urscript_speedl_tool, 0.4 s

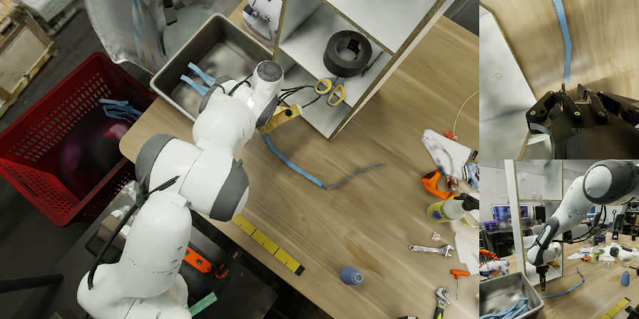R 79 1238 464, 0 100 0, -87 0 -49, 32. Camera 1320, 1 97 24, 100 -1 0

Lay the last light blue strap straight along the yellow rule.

speedl(in_tool([0.026, -0.004, 0.110, 0.00, 0.00, 0.04]), a=5)
rq_move(154)
